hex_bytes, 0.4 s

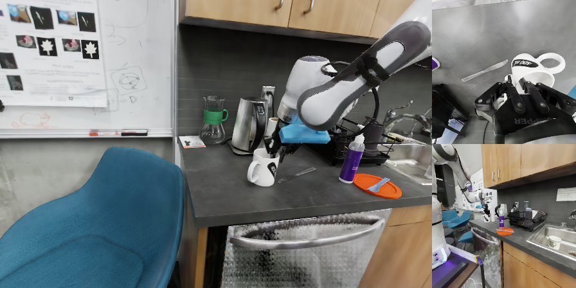R 235 325 703, -4 97 26, -99 0 -13, 28. Camera 410, 3 38 93, 100 -8 0

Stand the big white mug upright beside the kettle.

7FC8017FE8017FF810FFF
